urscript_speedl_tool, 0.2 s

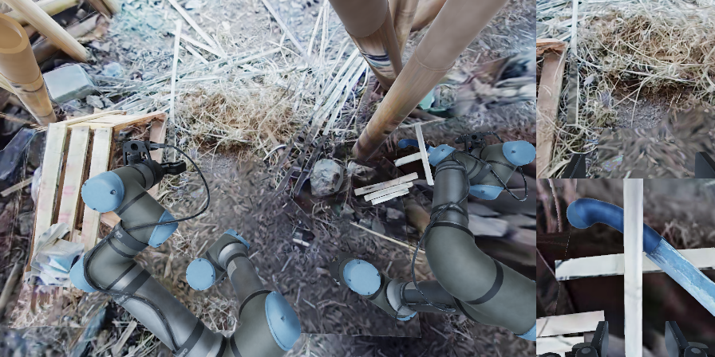R 737 963 321, 1 96 26, 98 -7 21, 50. L -354 699 236, -1 86 51, 100 1 0, 87. Camera 1141, -4 97 25, 100 4 0

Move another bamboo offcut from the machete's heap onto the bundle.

speedl(in_tool([0.008, 0.001, 0.047, 0.00, 0.00, 0.00]), a=5) # right
rq_move(109) # right
speedl(in_tool([0.000, 0.000, 0.000, 0.00, 0.00, 0.00]), a=5) # left
rq_move(1) # left
